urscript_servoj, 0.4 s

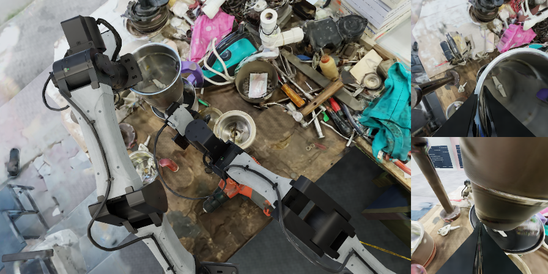R joints 51 148 106 25 0 0, 435 317 149, 59 75 -29, 79 -62 0, 0. L joints 18 130 148 -82 2 -4, 489 385 306, 42 10 -90, 35 -93 5, 10. Camera 167 72 915, 26 18 -95, 3 -98 -17
servoj([0.8985, 2.5786, 1.8554, 0.4326, -0.0070, -0.0037]) # right
rq_move(255) # right
servoj([0.3194, 2.2767, 2.5758, -1.4243, 0.0278, -0.0635]) # left
rq_move(230) # left

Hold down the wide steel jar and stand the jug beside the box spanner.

servoj([0.8976, 2.5850, 1.8525, 0.4052, 0.0002, -0.0006]) # right
servoj([0.3258, 2.2473, 2.5790, -1.3660, 0.0817, -0.0580]) # left
rq_move(255) # left
